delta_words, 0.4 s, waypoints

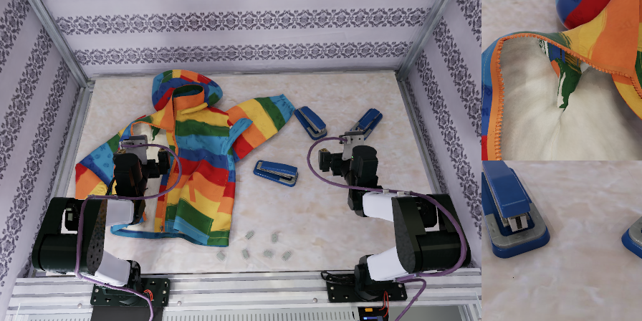R 289 879 531, -2 47 88, 100 -5 5, 96. L -297 865 526, -5 37 93, 100 2 5, 96. Camera 953, -1 87 49, 100 1 0

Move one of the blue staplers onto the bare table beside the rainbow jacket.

R left 64 up 18 near 14 tipnear 20 ccw 22 tipright 6 close 16
